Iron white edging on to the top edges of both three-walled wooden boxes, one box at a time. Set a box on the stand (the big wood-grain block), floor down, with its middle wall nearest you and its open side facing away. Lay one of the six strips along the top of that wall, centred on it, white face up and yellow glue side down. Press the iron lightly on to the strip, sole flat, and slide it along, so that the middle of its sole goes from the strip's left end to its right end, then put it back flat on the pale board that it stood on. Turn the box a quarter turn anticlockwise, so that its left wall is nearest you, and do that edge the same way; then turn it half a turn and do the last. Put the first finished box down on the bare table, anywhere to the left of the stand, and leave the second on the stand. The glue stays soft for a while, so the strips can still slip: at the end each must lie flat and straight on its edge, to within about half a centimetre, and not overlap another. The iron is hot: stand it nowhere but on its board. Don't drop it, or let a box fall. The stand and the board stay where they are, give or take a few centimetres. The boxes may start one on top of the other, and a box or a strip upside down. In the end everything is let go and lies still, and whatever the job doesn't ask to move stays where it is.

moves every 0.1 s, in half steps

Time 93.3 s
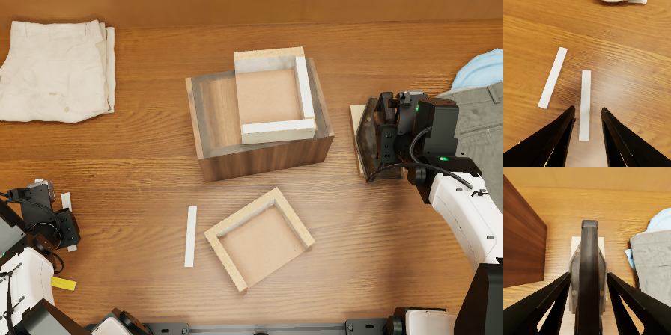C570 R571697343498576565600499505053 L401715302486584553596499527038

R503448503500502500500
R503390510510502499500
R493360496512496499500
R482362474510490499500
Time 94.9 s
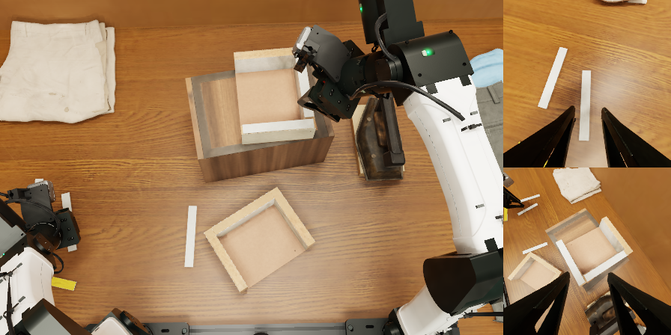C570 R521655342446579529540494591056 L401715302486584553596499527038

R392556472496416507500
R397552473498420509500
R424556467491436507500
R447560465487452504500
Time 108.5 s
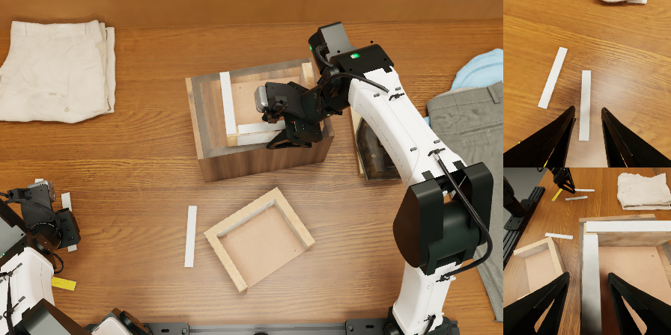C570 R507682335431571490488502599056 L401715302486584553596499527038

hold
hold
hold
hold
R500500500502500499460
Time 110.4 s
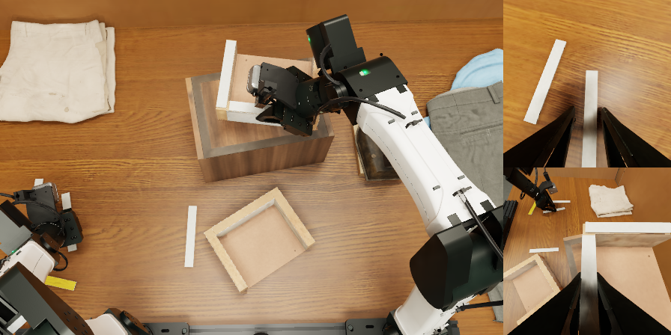C570 R502669338431571518517492598018 L398724305485583553596499527038

R474492526485588506490 L509510495
R481484536489592505490 L507508496
R484476552493594506490 L507508496
R483472565500596506490 L506506498
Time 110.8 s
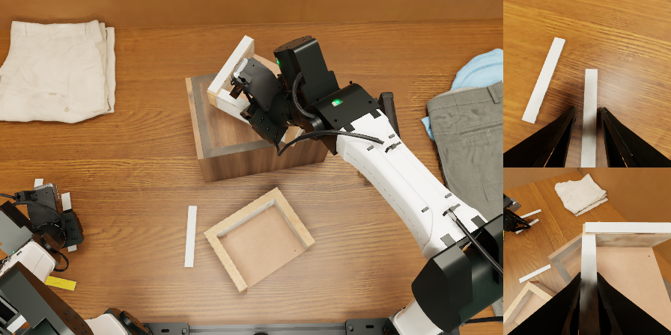C570 R497670342443573539555498583018 L398725305485584553596499527038

R487464572504596507490 L506504498
R491460579508598508490 L503504497
R495460587511598509490 L503504497
R503464586510600507490 L503504497
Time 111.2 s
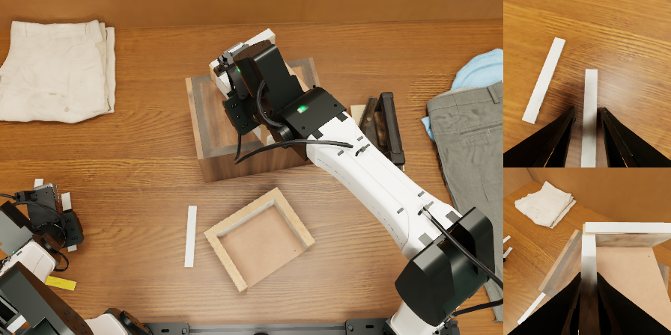C570 R493669349464574557585500553018 L398725305485584553596499527038

R510470578510594506490 L503504497
R510472574514588504490 L503504497
R515510554513568501490 L503504497
R520550536512548497490 L503504497
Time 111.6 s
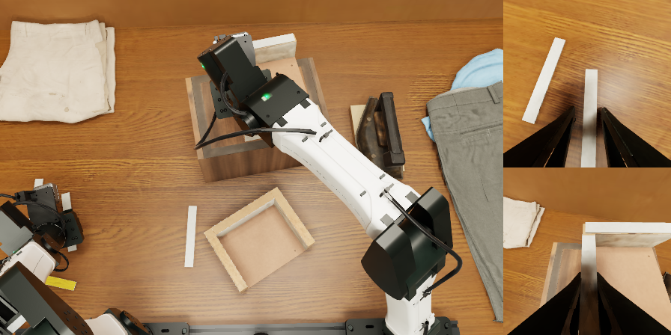C570 R493672355487575565598500519018 L398725305485583553596499527038

R520556526509532495490 L503504497
R517558516507520494490 L503504497
R508546514507514494490 L503504497
R506534515509510493490 L503504497
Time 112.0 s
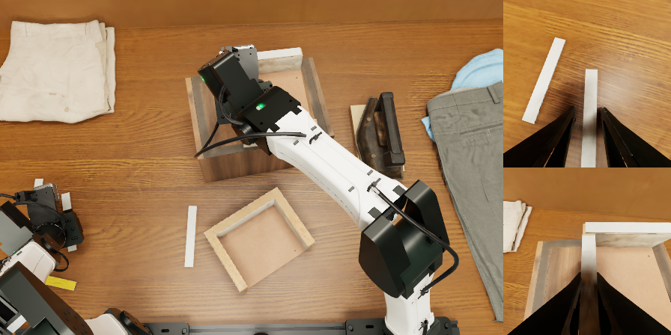C570 R495680356492574566599500512018 L398725305485583553596499527038

R506520515509508493490 L503504497
R505518511506506492490 L503504497
R507516509504506493490 L503504497
R506516507502506493490 L503504497
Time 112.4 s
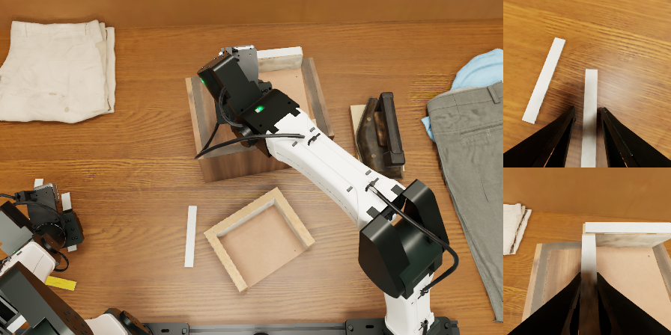C570 R495681357492573568599500511018 L398725305485583553596499527038

R506516507502506493490 L503504497
R506516507502506493490 L503504497
R506514507502506493490 L503504497
R506514507502504493490 L503504497
R506514507 L503504497
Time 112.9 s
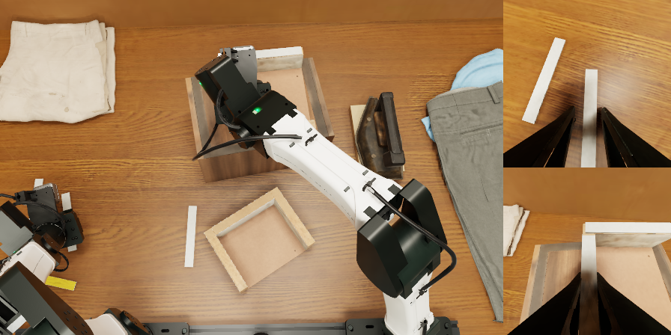C570 R495681357494572569600499509018 L398725305485583553596499527038

R505512505 L503504497
R505512505 L504504499
R503512503 L503504497
R502508501499502496533 L503504497498502501472
R502504499499500498533 L503504497498502501472
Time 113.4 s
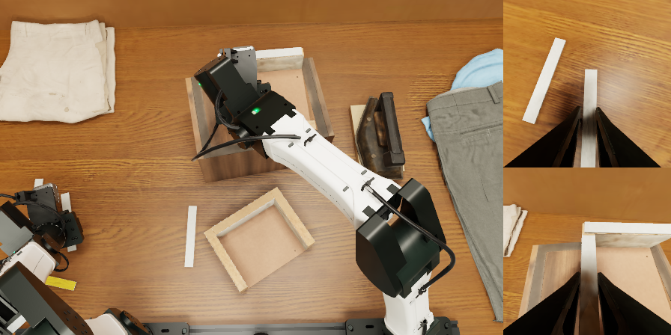C570 R495682358497572570600497508037 L398725305485583553596500527020

R500500500498500499523 L503504497498502499488
R495490495 L503504497498500499494
R488430495505496509500 L503504497498500499494
R484372496511496516500 L503504497498500499494
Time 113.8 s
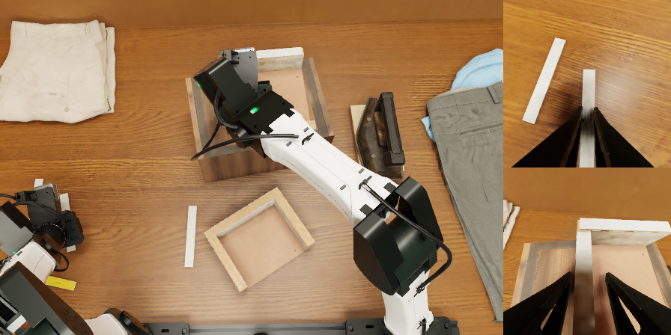C570 R497681358500572569600493506049 L398725305485583553596500527017

R490340480514496519500 L503504497498500499504
R498330457514494521500
R550388442504494515500 L489448513506502507500
R595430446500496515500 L477394527512502513500
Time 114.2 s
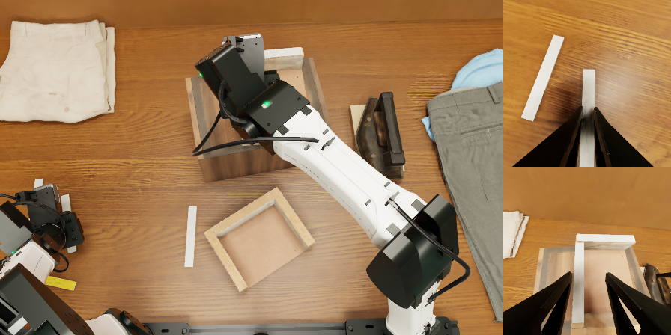C570 R501667353500571571600494506049 L400724303488585551596498527017

R630464453497496511500 L510364535517518516500
R642480466494496510500 L535346550523534523500
R634482466494492510505 L579354551524550520500
R625480465497488511505 L601364549525558516500
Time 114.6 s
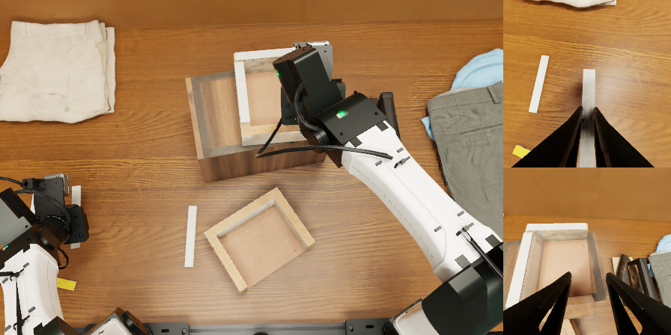C570 R529668349505573568600494500052 L411709304496585553600499509017

R620490462499486511500 L611366548525562514500
R616504461499484511500 L615364547526564511500
R608524461497482511500 L617364546528564511500
R600536464497482511500 L620366541527562509500
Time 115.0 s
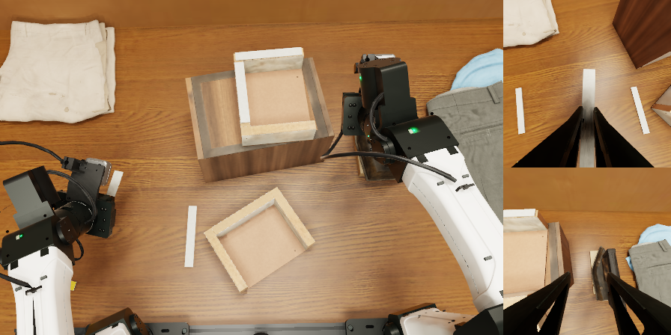C570 R554673344506575566600494497053 L433694308515584553596499474017

R588540465499480511500 L623374540524562506500
R578538468501480510500 L625382540519562503500
R549532476499478511500 L629386538519560501500
R524528483497478511500 L631388538518560499500
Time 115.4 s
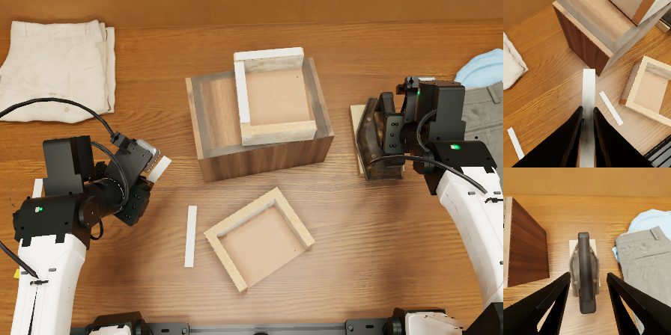C570 R572684340507578562600494496053 L455681311533583545581500441017

R495508491501480512500 L636394541520560498500
R482496497503482512500 L642402545520560497500
R475490499505486511500 L645422549516560498500
R477488500505488511500 L648432552513560496500
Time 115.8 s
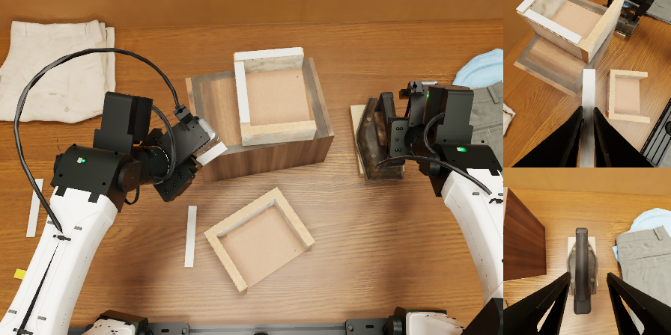C570 R574686339504579561600494500053 L478673317546583532556501417017

R479488498505490511500 L649442556512560497500
R479486498505490511500 L651446555512560497500
R481486499505490509500 L642448554513558494500
R487484499504494507500 L634448549514556492500
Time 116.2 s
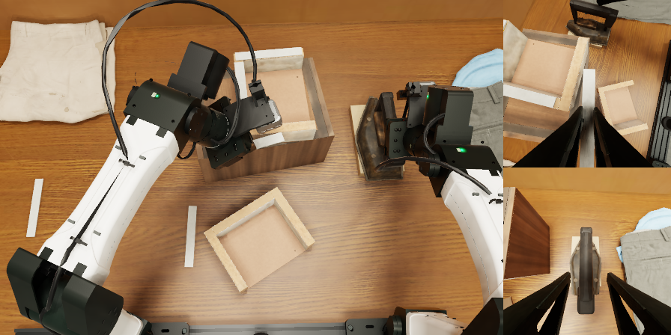C570 R572686339500579561600498503053 L502671325551585512527497404017

R492484500504496505500 L601466534510544493500
R496486499 L571484517507534494500
R498492501 L540480508507520494500
R500494500 L526468509510512491500
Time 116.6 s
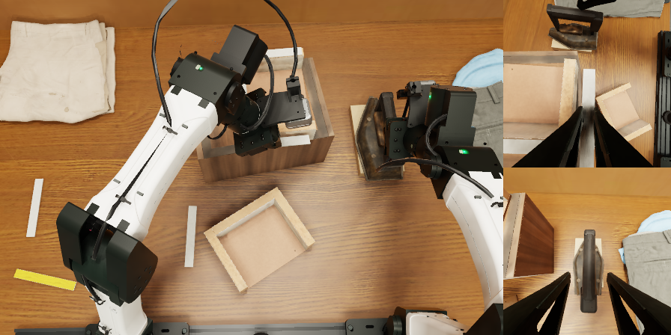C570 R571685339497578562600500505053 L511675327550587501512494401017

L517458510513506488500
L515458510513504488500
R502496501 L515460508511504489500
R503496503 L515460508512502490500
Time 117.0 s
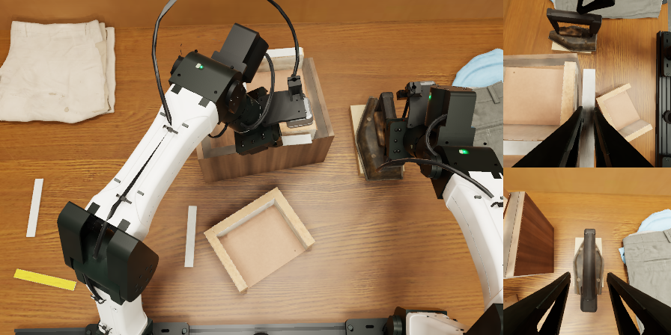C570 R571685339497578562600500505053 L512673327551586501510495401017

R503496503 L512464507512502490500
R501496504 L507474504509502493500
R501496504 L502480501505500496500
R501496504 L502482499
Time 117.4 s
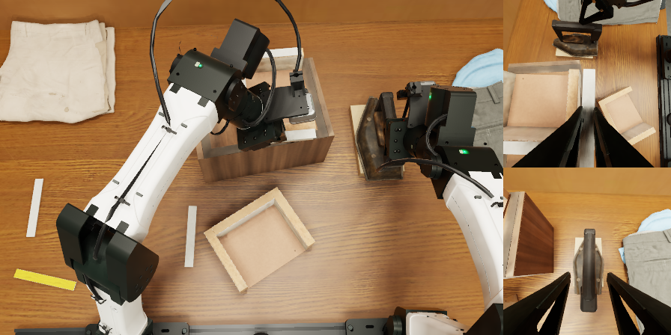C570 R571685339497578562600500505053 L513671329554584503509498400017

R501496504 L499486498
R501496502 L499490498
L498492499
L498496501
